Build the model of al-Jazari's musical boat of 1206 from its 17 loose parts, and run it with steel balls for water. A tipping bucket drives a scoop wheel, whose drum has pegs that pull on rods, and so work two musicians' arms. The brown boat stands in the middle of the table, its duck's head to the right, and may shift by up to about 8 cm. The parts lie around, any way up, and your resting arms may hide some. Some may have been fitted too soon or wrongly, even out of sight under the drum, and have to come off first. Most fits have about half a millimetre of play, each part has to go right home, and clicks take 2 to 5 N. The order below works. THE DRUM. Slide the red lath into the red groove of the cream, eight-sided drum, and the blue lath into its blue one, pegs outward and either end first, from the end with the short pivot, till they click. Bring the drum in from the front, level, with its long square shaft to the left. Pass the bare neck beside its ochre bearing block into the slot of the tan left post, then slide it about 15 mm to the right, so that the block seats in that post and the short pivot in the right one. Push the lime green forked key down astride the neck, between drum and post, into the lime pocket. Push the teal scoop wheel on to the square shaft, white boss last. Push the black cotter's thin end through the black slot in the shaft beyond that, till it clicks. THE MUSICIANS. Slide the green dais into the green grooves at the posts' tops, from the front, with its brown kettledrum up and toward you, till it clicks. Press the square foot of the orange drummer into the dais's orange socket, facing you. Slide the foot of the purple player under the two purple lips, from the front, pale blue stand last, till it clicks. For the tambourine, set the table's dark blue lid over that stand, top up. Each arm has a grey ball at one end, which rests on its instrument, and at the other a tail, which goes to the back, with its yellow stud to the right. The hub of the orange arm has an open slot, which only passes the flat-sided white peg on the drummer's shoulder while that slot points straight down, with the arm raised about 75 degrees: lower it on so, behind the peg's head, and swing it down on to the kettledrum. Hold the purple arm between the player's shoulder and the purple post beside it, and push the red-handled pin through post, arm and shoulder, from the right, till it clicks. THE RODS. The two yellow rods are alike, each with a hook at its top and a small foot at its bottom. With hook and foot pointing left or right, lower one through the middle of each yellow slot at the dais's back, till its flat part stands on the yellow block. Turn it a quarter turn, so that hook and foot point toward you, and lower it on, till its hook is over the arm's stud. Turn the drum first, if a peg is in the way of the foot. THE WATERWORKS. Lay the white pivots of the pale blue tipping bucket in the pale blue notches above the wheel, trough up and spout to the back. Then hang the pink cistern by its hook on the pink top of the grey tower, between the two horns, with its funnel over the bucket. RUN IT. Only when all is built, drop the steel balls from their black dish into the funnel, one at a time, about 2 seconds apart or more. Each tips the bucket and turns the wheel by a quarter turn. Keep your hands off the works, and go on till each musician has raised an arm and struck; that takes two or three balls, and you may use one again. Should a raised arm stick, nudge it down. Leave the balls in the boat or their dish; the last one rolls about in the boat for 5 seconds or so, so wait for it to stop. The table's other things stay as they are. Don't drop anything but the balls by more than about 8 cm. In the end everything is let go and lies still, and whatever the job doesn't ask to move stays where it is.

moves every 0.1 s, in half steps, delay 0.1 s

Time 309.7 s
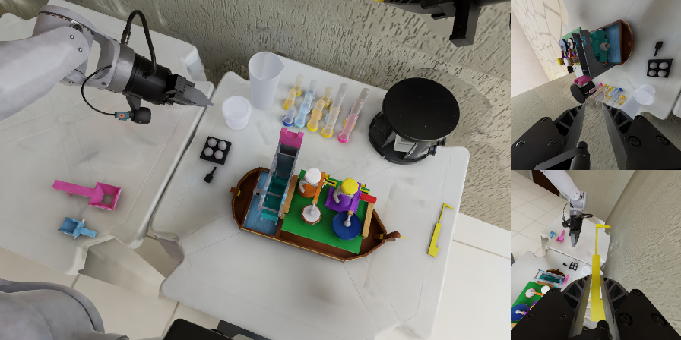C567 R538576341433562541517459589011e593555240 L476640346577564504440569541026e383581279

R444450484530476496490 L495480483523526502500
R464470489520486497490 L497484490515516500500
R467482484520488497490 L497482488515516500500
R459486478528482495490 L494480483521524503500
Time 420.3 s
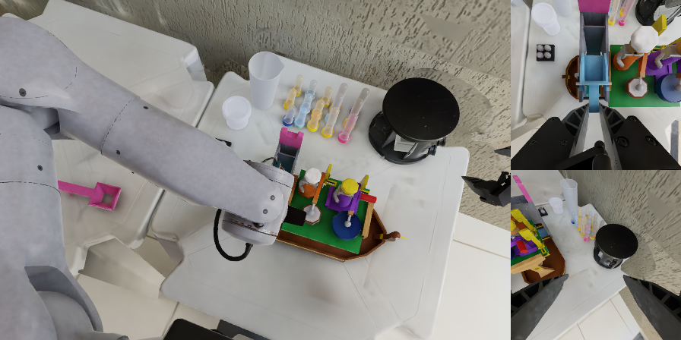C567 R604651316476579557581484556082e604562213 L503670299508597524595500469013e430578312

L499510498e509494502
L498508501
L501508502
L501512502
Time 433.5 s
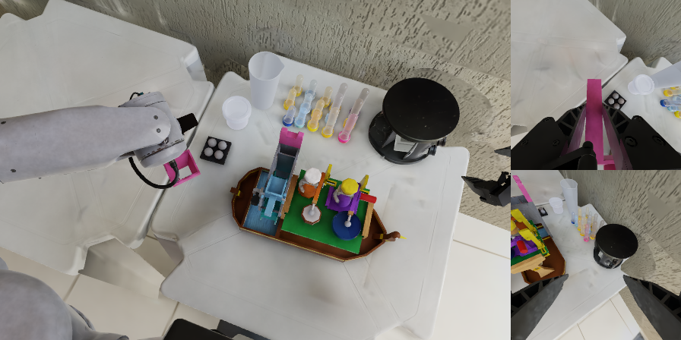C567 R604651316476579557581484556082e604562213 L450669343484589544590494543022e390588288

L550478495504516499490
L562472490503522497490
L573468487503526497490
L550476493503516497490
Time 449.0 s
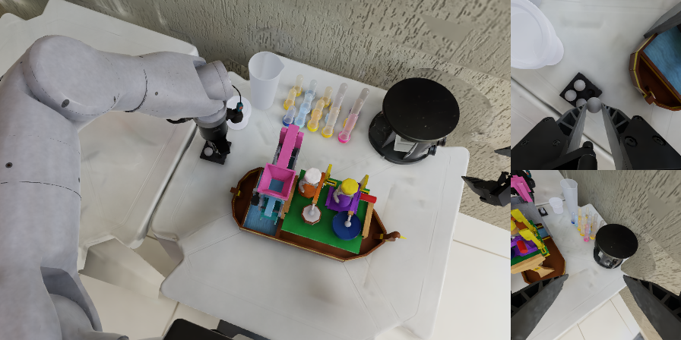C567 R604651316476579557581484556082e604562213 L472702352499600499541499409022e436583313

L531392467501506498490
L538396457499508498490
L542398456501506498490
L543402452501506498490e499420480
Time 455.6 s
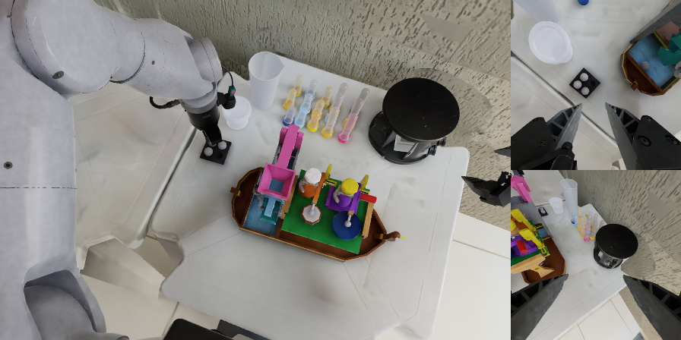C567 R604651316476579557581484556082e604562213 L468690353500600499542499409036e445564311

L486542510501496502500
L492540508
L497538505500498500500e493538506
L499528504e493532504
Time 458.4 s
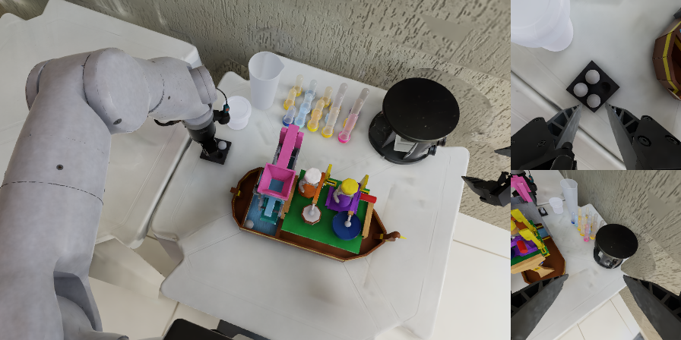C567 R604651316476579557581484556082e604562213 L464713357501600500542499409036e447587313

L500510500
L500508500
L500510500
L500512500
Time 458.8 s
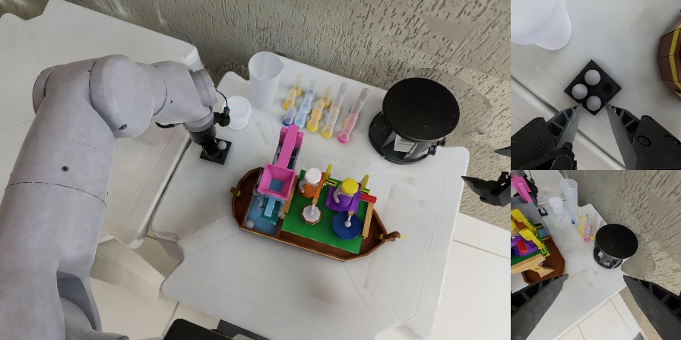C567 R604651316476579557581484556082e604562213 L464715357501600500542499409036e447589313

L500512500
L500510500
L500506500500500500464
L501502502500500500464
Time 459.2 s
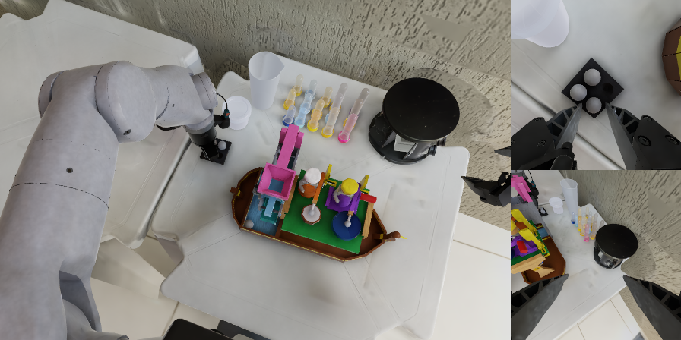C567 R604651316476579557581484556082e604562213 L463718357500600500542499409029e448592312

L501500502500500500479
L500500500501500502480
L500500500501500502480
hold
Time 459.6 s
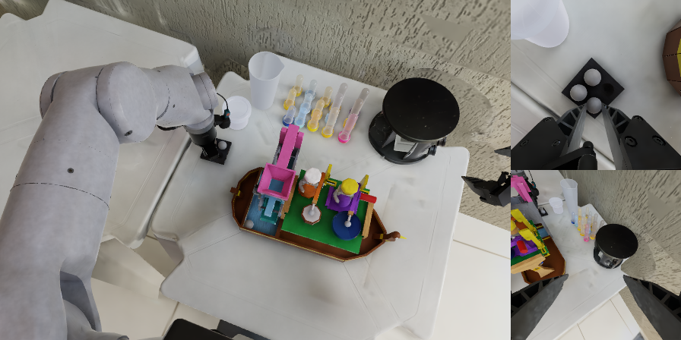C567 R604651316476579557581484556082e604562213 L463718357500600499542499409021e448591312

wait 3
L500480500
L500460500
L497440505
L497430505500502500490
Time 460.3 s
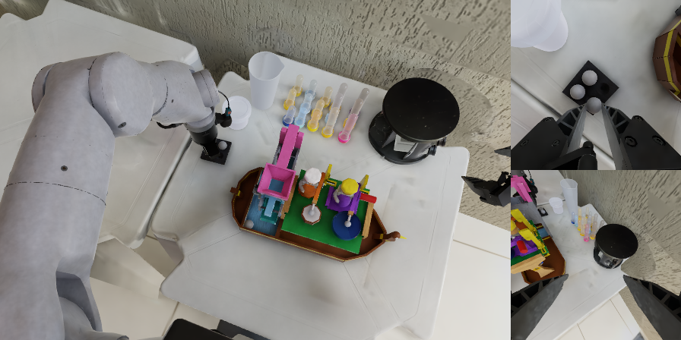C567 R604651316476579557581484556082e604562213 L464715356500600499542499409021e448588313

L508410492502506499490
L517394479502506499490
L527388470500506500490
L532392465502506501490e467410478
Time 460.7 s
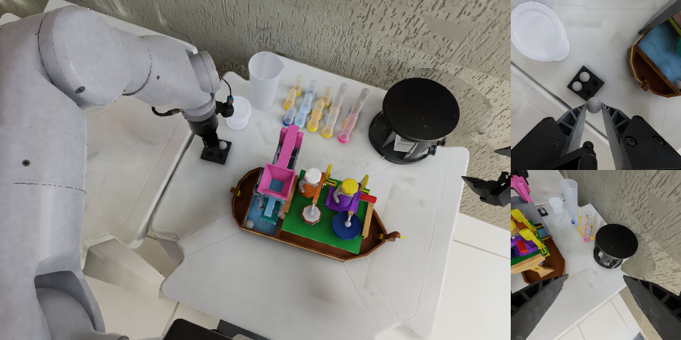C567 R604651316476579557581484556082e604562213 L467696352500600499538499408021e444570312

L539396459502506499490e464418474
L550398452
L550402452502504499490
L549404450502506499490
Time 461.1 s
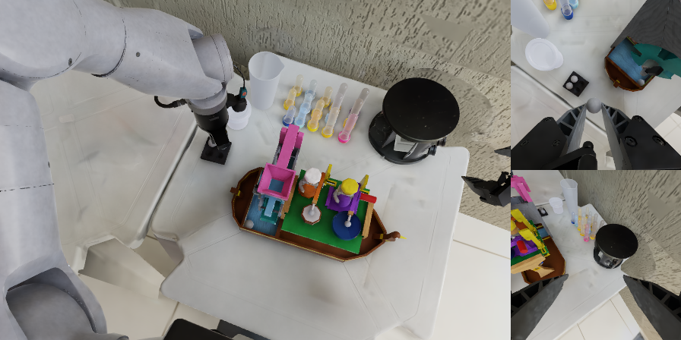C567 R604651316476579557581484556082e604562213 L475675343500600499535499406021e439553307

L552408445502508499490
L554410445502508499490
L557414440502508499490
L559418439502506499490
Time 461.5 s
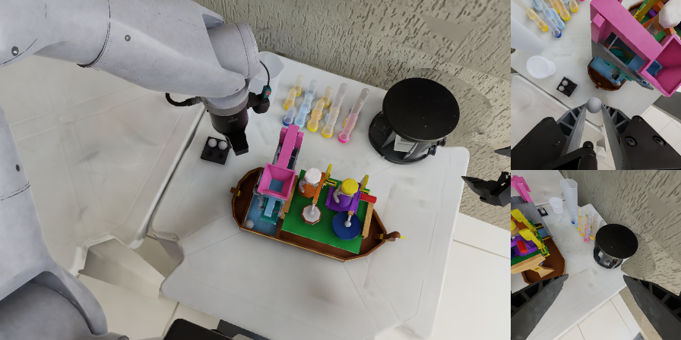C567 R604651316476579557581484556082e604562213 L486658331500600499531499405021e440540299

L561426434502508499490e536440447
L563432434502510499490e547440442
L555456440502510501490
L547480449502510501490
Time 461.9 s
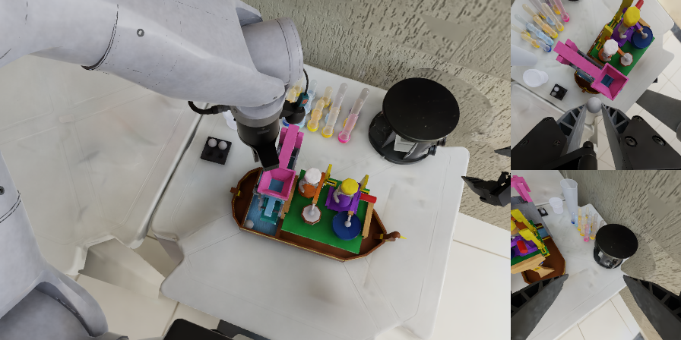C567 R604651316476579557581484556082e604562213 L497645319501600499527499404021e445530291

L530494463502508501490
L517516479502506501490e539492484
L512532489500506500490e542500493
L500528494
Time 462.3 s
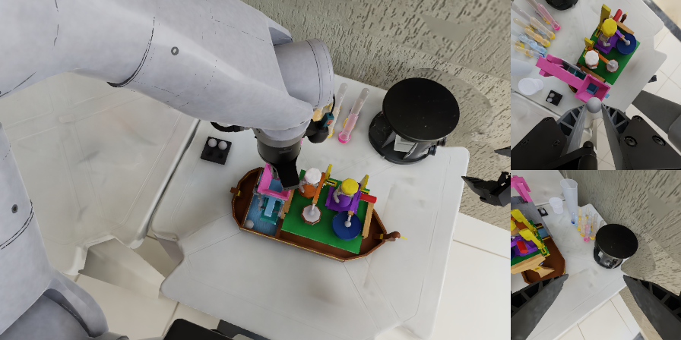C567 R604651316476579557581484556082e604562213 L505645310501600500521500402021e453527286

L498524499
L498524501
L498524501
L498516501
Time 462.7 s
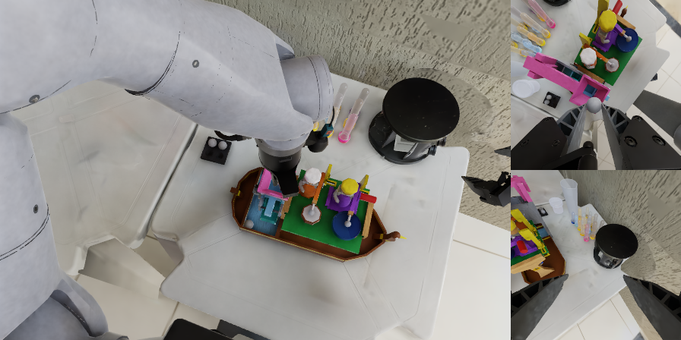C567 R604651316476579557581484556082e604562213 L506650310501600500520500402021e457528287

L499512502e514500496
L499512502e515500496
L497512503
L497512503
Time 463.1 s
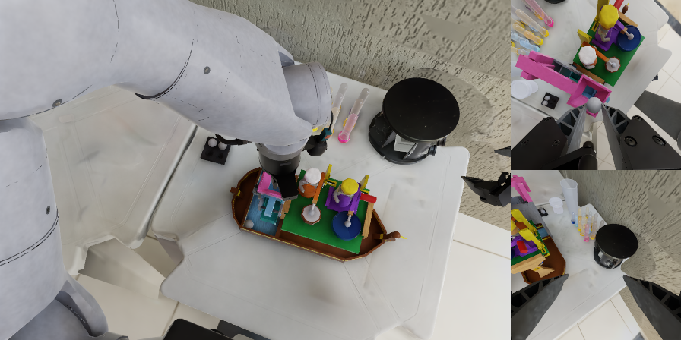C567 R604651316476579557581484556082e604562213 L506652309501600500520500402021e459529288

L497512503
L499512502
L499508502
L499504502
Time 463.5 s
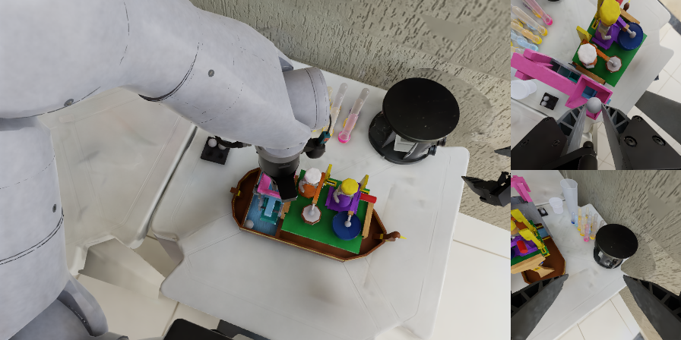C567 R604651316476579557581484556082e604562213 L505655309500600500520500402021e460530288

hold
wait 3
L499500502502500499514
L501500502502500499510
L499500498500500500507
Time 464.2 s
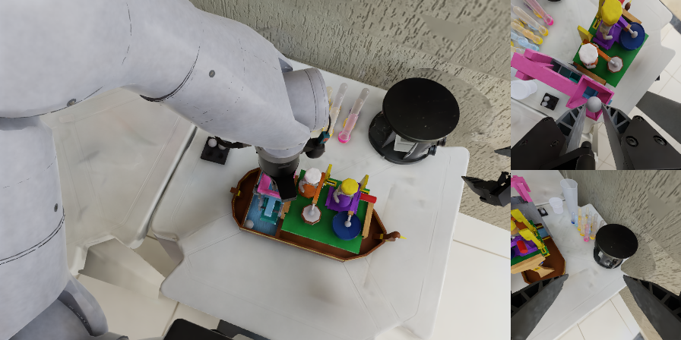C567 R604651316476579557581484556082e604562213 L505655310501600500520500402023e460530289

hold
hold
hold
hold
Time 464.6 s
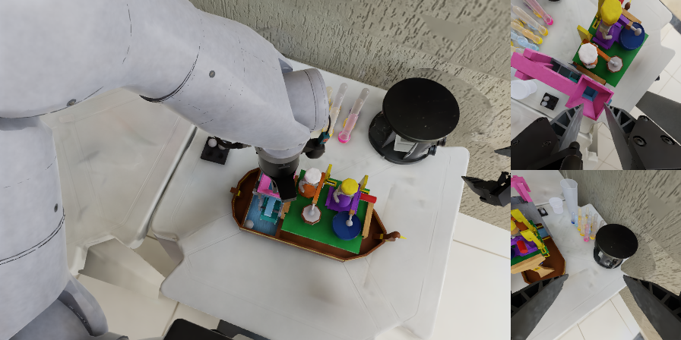C567 R604651316476579557581484556082e604562213 L505655310501600500520500402031e460530289

hold
hold
hold
hold
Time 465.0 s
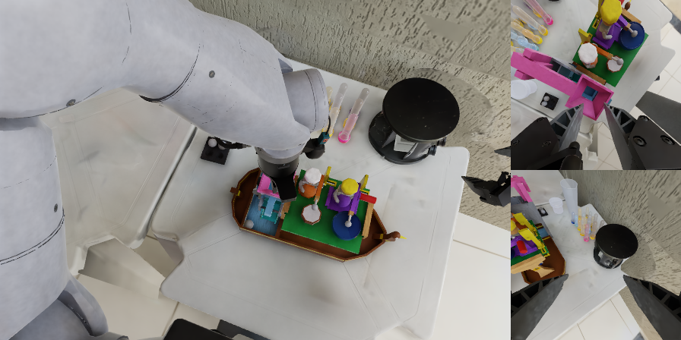C567 R604651316476579557581484556082e604562213 L505655310501600500520500402031e460530289

hold
hold
hold
hold
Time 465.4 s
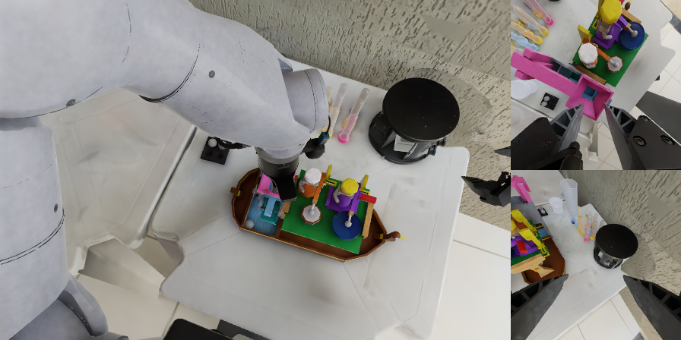C567 R604651316476579557581484556082e604562213 L505655310501600500520500402031e460530289

hold
hold
hold
hold
